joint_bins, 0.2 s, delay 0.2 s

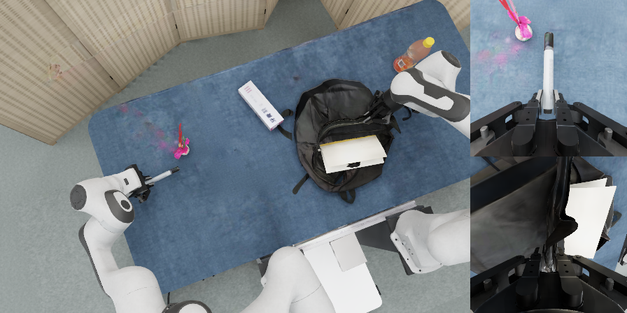R joints 6 2 -9 -142 36 128 34, 428 -187 138, -13 46 -88, -93 26 28, 12. L joints -79 -60 115 -104 35 117 61, 459 614 81, 9 -41 -91, -99 -14 -3, 15. Camera 248 360 1383, 15 -5 -99, -31 -95 0

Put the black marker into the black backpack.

128 128 128 128 128 128 128 0 155 138 101 96 125 134 120 0
